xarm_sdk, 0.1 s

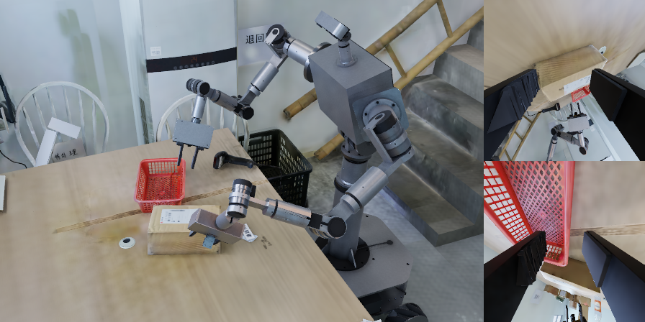R 522 -152 117, 37 31 -88, -92 26 -29, 44. L 586 314 167, 15 -62 -77, 84 -33 43, 65. Camera 883 1474 1259, -28 -78 -56, -94 34 0
right.set_servo_cartesian([522.1, -152.4, 116.9, -161.5, 22.7, -98.6])
right.set_gripper_position(525)
left.set_servo_cartesian([585.6, 313.9, 167.1, 151.0, 28.6, 54.0])
left.set_gripper_position(772)

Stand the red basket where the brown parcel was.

right.set_servo_cartesian([520.3, -151.9, 114.6, -161.6, 22.6, -98.2])
right.set_gripper_position(539)
left.set_servo_cartesian([586.1, 311.6, 164.6, 151.0, 28.2, 55.0])
